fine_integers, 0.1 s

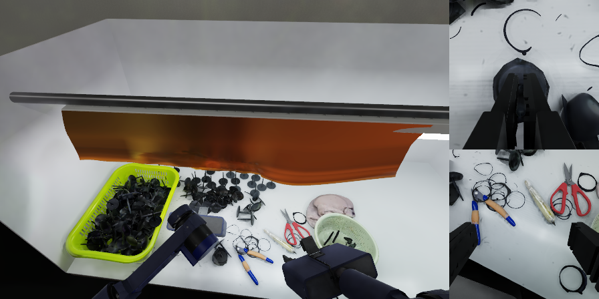R 520 -181 158, 61 20 -77, 32 -95 0, 58. L 650 62 54, 41 -10 -91, -14 -99 4, 3. Base. Camera 292 -1 698, 76 0 -65, -1 -100 0
51988,-18098,15823,-28191,-4622,-10236,5846,64982,6225,5439,29940,-2042,6492,296,0,0,0

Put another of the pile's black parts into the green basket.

51990,-18095,15824,-28203,-4605,-10242,5757,63382,8392,9498,30028,-1471,7025,0,1,0,-12
